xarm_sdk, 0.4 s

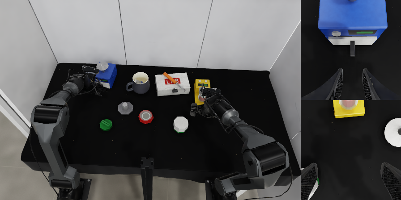R 299 -249 107, 40 -7 -91, -14 -99 1, 88. L 457 265 61, 50 -9 -86, -18 -98 0, 27. Camera -243 -19 961, 58 1 -81, 2 -100 0
right.set_servo_cartesian([299.5, -248.9, 107.2, 179.3, -23.8, -7.6])
right.set_gripper_position(753)
left.set_servo_cartesian([457.2, 265.5, 60.9, -179.9, -30.2, -10.3])
left.set_gripper_position(233)

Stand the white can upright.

right.set_servo_cartesian([278.0, -194.4, 102.9, 179.0, -15.7, -1.1])
right.set_gripper_position(850)
left.set_servo_cartesian([457.4, 265.5, 60.9, -179.9, -30.2, -10.3])
left.set_gripper_position(225)
